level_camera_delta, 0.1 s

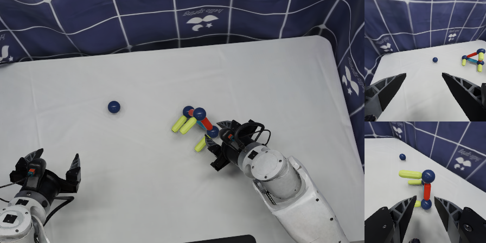R 86 1153 402, -49 62 61, 66 -19 72, 39. L -288 1066 312, 14 57 81, 98 0 -18, 80. Camera 1229, 0 94 35, 100 0 0

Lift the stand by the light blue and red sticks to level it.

R503505504496502503501
